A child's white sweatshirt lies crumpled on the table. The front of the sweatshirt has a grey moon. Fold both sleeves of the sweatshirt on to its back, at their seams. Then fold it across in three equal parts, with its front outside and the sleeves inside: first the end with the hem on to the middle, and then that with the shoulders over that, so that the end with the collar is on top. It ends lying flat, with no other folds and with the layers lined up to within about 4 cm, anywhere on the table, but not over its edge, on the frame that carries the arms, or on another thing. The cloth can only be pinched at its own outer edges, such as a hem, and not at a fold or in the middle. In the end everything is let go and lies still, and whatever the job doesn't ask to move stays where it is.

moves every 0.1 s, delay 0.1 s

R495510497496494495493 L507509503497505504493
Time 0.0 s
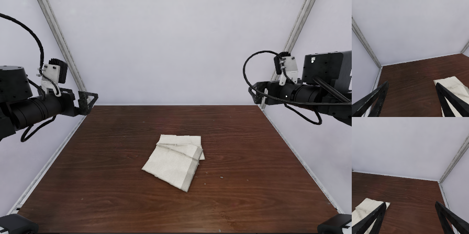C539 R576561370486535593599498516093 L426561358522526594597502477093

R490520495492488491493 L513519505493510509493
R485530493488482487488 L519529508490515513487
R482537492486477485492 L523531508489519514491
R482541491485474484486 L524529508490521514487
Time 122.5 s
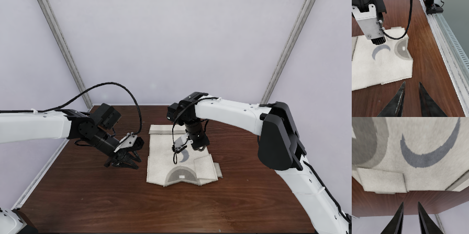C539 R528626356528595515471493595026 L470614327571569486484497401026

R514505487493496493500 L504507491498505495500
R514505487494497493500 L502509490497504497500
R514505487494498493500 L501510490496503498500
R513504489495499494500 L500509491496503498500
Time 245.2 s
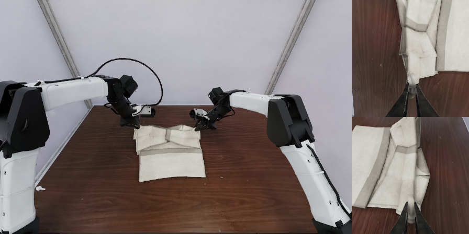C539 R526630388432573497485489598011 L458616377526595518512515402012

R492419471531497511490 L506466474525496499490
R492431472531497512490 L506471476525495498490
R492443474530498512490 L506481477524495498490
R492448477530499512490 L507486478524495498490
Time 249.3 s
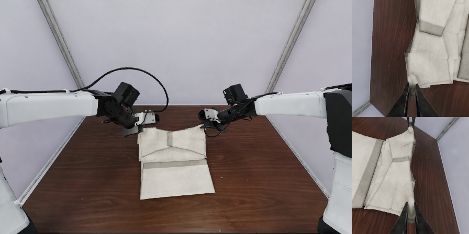C539 R528613378425564520491461591011 L464614372528588540516537408012

R510504516476503499490 L505498518480510499490
R510500509476502499490 L504493510480509499490
R508491491477502499490 L502484490480508499490
R507483476478501500490 L501477475481507499490
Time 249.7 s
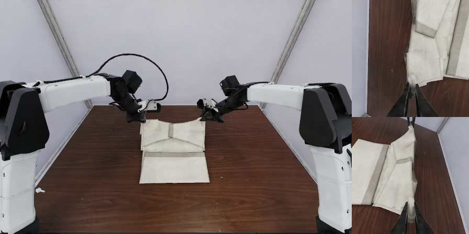C539 R529611388427567512493474596011 L465611384530591527512524404012

R506483461479501500490 L500477458481506499490
R505481455481501500490 L500480451482506499490
R503478453484501500490 L501485449484505499490
R503475452487501501490 L503482448487504498490
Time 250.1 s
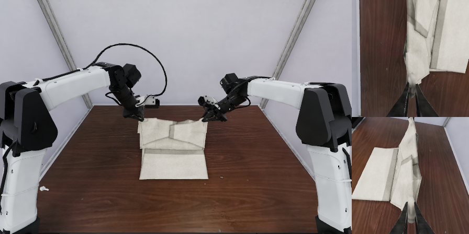C539 R531609382429570503493489599011 L464607378530594513511511401011

R501480449489500502490 L503479448490504497490
R501489449489500502490 L505481446491503496490
R502496462490501501490 L506486459493503496490
R502498476493501501490 L506491472494502497490
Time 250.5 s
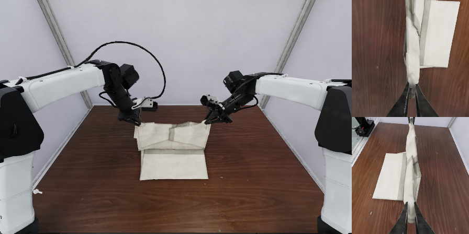C539 R531603370429570498493496600011 L463603366530595507509504401011

R501498487495501501490 L506494484495502497490
R502500489495501501490 L505497487495502498490
R502500489495501501490 L505497487495502498490
R502500489495501501490 L505497487495503498490
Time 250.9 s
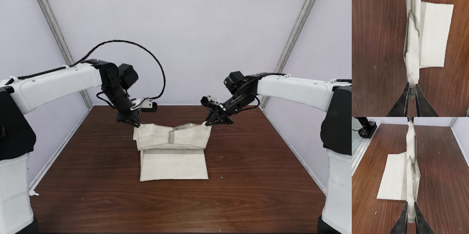C539 R531602368429570497493497600011 L464602364531595506510503401011

R502499490496501501490 L505497489496502498490
R501497493 L504497491497502498490
R500497496 L503497496
R500498498 L501497499
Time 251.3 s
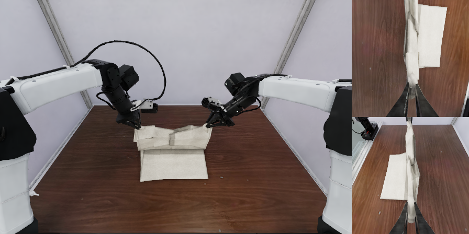C539 R532602366429570495494501600011 L465602361533595502508499400011

L501497501
R500503499 L500497502
R500503500 L500497502
R500502500 L500498503
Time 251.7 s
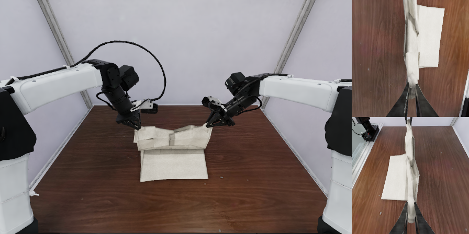C539 R532602365428569495494501600011 L465602361533594500508498400011

L500498503
L500498502
L500498502
L500498502
L500498502
R500507495 L501504496
R500512489 L502511491
R500517486 L502520487
R498514488 L502527484
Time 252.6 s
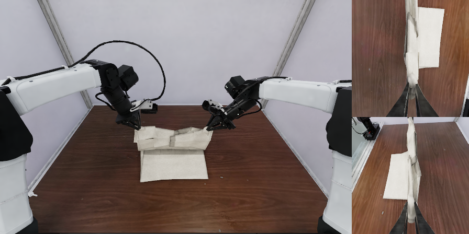C539 R533606362429570493494505600011 L465602359534594501507499400011

R497511493505500502490 L502531486
R497512495506500502490 L502532488
R497515495506500502490 L502531488
R497516494507500502490 L502529487502498500490
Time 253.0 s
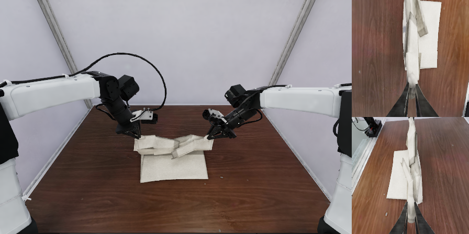C539 R533612356429570491494506600011 L465609354534594500506498400011

R496515493509500502490 L501528486505498500490
R496514493511501502490 L500528485507498501490
R496507500511501501490 L500521492506497501490
R497501507510501501490 L500514499505497501490
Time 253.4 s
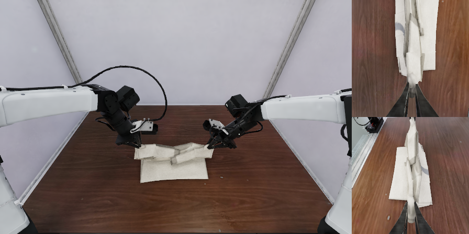C539 R533618350429569492493504600011 L466615348534594503505501400011

R498496514509502500490 L499512504502497502490
R499497513507502500490 L497513502500497503490
R501498510505502499490 L496514499499497503490
R501499509505502499490 L496514499499497503490
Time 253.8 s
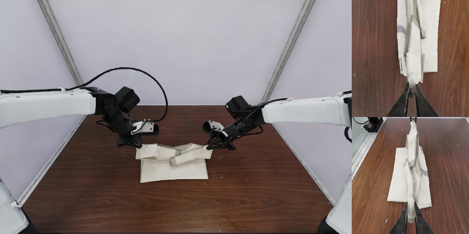C539 R532618350427568495493500600011 L467615349535593507505505400011

R501499507504502499490 L496513498499498503490
R501499505503501499490 L497510498
R501500503 L498506499
L499505498
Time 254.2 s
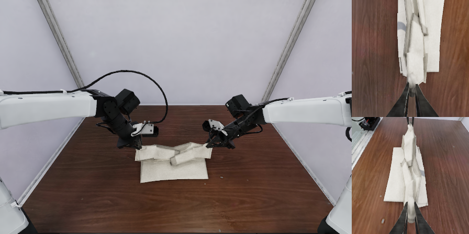C539 R532618352428569498494496600011 L466617349534594508507506400011

L499504498
L499504498
L499503498
L499503499
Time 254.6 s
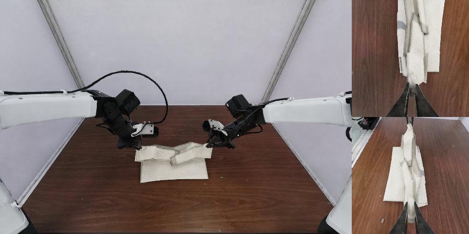C539 R532618352428569499494496600011 L466618349533594508507506400011

L499503499
L499503499
L500502499
hold
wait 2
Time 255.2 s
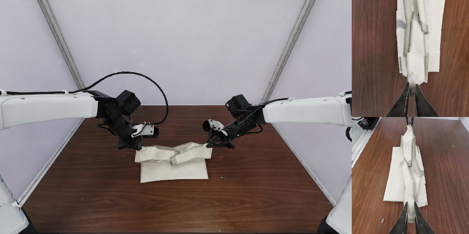C539 R532618352428569499494496600011 L466618348533594507507505400011

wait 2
R500505496504500500490 L500504496504500500490
R499510493509500500490 L500509493509500500490
R500513490515500501490 L500510489516500500490
R499510488521500501490 L502502492523499499490
R497502492529500502490 L507489500532499496490
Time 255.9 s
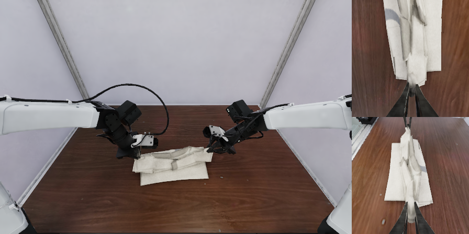C539 R533623348429570501493492599011 L464626342528596508505507400011

R496496496535501503490 L509484505537498495490
R496494498538501503490 L508486505538497495490
R496494500539502504490 L506488504538497495490
R496495502539502504490 L505491503538496496490
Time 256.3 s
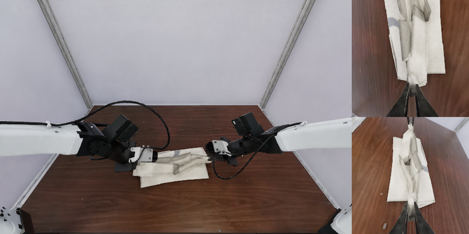C539 R533626341427567516491468594011 L465627337529589534502535406011

R497494503540503504490 L503493503538496497490
R497490508532503504490 L503491506528496497490
R497485513523503504490 L502490509518495497490
R497480517516504505490 L501486512510495496490
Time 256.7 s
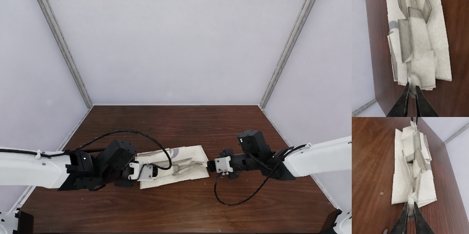C539 R533629337426560532490444582011 L466629334529576558500560420011

R498483513512503504490 L503486512507496496490
R500488509508503503490 L502488510506497496490
R501491507506502502490 L502489509505497496490
R501494504505502502490 L503490507504498496490
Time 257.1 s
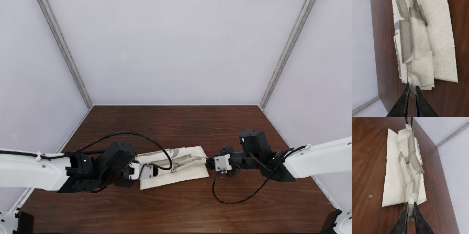C539 R532626341425554538493437577011 L466627335528574562502564423011

R501497502503501501490 L502492505503499497490
L502493503502499497490
L501495502
L501496501
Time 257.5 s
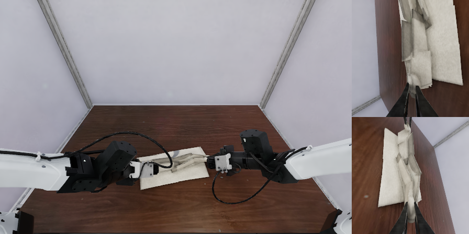C539 R532625341425552541495434575011 L467626336529571564503566425011

L501497501
hold
hold
hold
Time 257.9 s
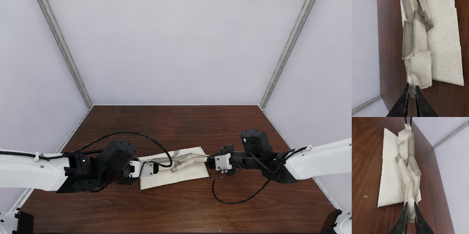C539 R532624342425552541495434575011 L467625336530571564504566425011

hold
hold
hold
hold
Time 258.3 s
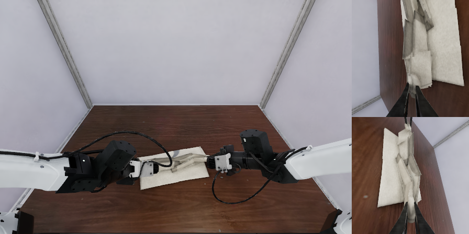C539 R532624342425552541495434575011 L467625336530571564505566425011

hold
R500501499499499500490 L500501496
R500502498498498500490 L501502491500499500490
R500503497497497500490 L502504487
R501504496496497500490 L501506483500497501490
R501504496496496500490 L500509481499497502490
R501505496495496500490 L499509481499496502490
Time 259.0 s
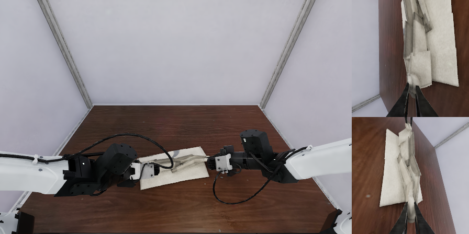C539 R532625341424553539494435575011 L468625334530570565507567426011

R501506494495495500490 L497512481499495503490
R500508493495495500490 L495515481499495503490
R500510492494495500490 L494519481499495504490
R500512490494495500490 L493522483498495504490
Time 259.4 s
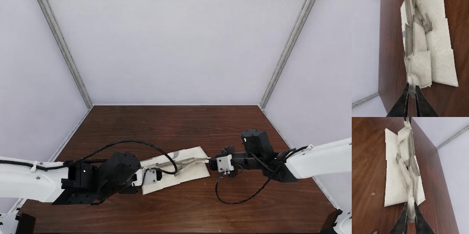C539 R533626339423554535491437577011 L470625329529568567511567427011

R501512492494496499490 L493519488498496505490
R501512493495497499490 L493516492499497505490
R502512495495498499490 L493513495499498505490
R502511496496498499490 L493513495499499506490
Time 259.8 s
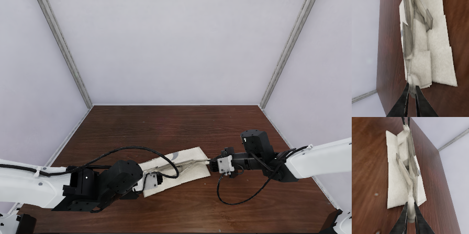C539 R533626338422554532489438578011 L470627327527568568514567427011

R502511496496499499490 L494513495498500506490
R502510496496499499490 L494512494498501506490
R501509496496499499490 L495511494498501505490
R501506497 L495510494498502505490
